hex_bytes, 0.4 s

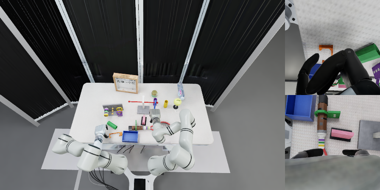R 60 1140 547, -44 90 -2, -5 0 100, 41, tips -18 93 115, -33 128 136, -29 87 77, -41 86 60, -60 81 54. L -294 1217 457, 52 85 9, -17 0 99, 55, tips 20 87 122, 43 131 141, 36 84 80, 49 85 63, 64 81 53. Camera 1255, 0 83 56, 100 1 0

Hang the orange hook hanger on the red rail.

79E77897E7ED95182A8B08008008008008008008008008008008008008008008008008008008008008007BD800800800800800800800800800800800800800800800
